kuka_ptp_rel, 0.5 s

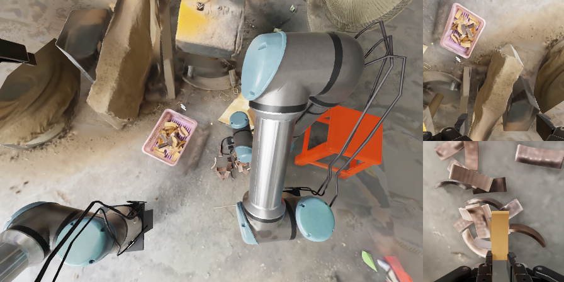R joints 90 -44 141 -174 -107 87, 292 -253 -389, -22 -30 -93, 97 5 -25, 22. L joints 73 -126 111 -103 -82 -15, 375 366 239, 50 -2 -87, 0 100 -2, 88. Camera 80 -1 566, 29 -7 -96, -9 -100 4

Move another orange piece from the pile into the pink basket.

R: PTP_REL {A1 0.37, A2 -3.44, A3 0.62, A4 2.94, A5 0.09, A6 0.38}
R: GRIP(0.3)
